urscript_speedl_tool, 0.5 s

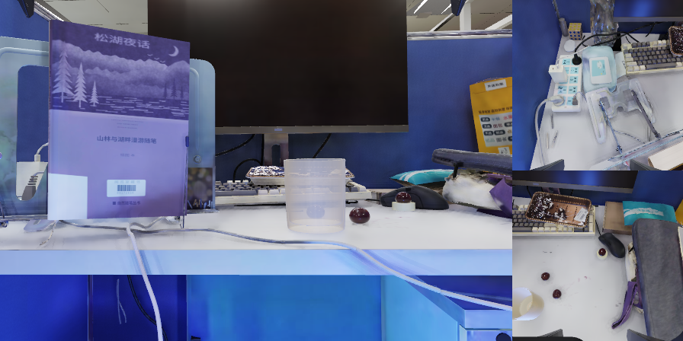R 272 -193 374, -4 68 74, 100 -2 7, 73. L -303 -198 377, 1 67 74, 100 0 -1, 74. Camera 73, 0 -1 100, 100 1 0

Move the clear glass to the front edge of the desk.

speedl(in_tool([-0.038, -0.108, 0.079, 0.18, -0.27, -0.23]), a=5) # right
rq_move(5) # right
speedl(in_tool([0.000, 0.000, 0.000, 0.00, 0.00, 0.00]), a=5) # left
rq_move(1) # left
